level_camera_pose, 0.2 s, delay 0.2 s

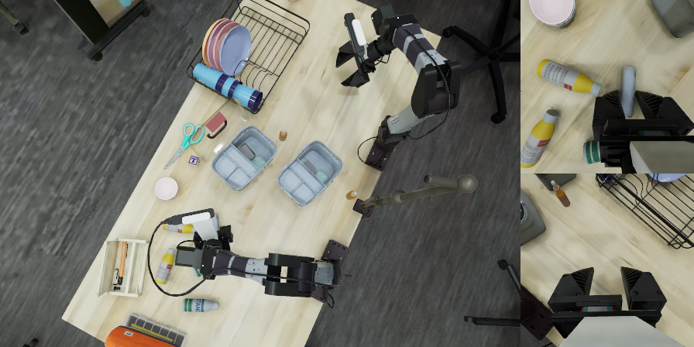R 268 1123 562, -62 77 -16, -24 0 97, 60. L -164 1220 40, -8 87 49, 98 -1 18, 38. Camera 1244, -1 98 19, 100 1 0
R567781390438577484476500597060 L459805260492587549598499518038

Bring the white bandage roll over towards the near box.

R567781390438577484476500597059 L459805260492587549598499518039
